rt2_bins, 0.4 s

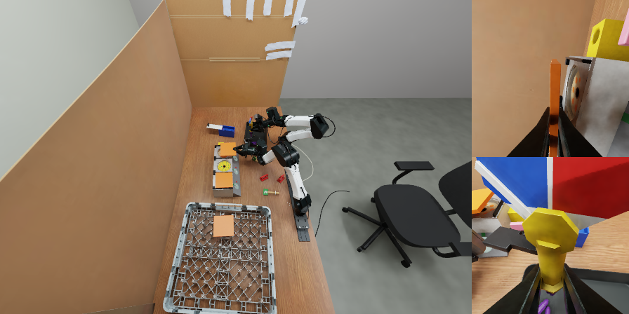R 259 -342 153, 90 -2 -43, -2 -100 0, 23. L 386 -150 140, 99 -14 1, 0 -12 -99, 8. Camera 379 622 1060, 0 -61 -79, -100 0 0

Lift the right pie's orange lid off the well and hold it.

0 128 128 128 127 127 127 255 128 127 128 127 128 128 255
